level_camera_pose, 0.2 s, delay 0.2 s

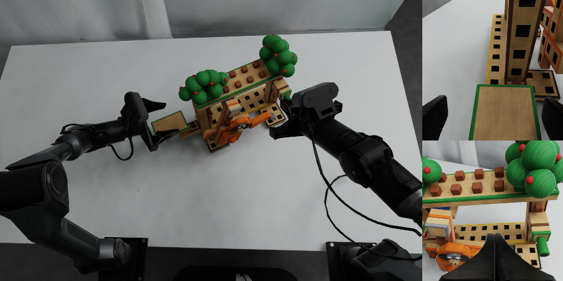R 119 594 316, -44 50 74, 89 17 42, 0. L -181 749 368, 78 49 39, 43 3 -90, 82. Camera 869, -7 93 37, 100 8 0
R530648329456550574589517542000 L455687342578549539543503410082

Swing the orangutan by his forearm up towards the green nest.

R525666334455550574589531533000 L453684341569550552553514416083
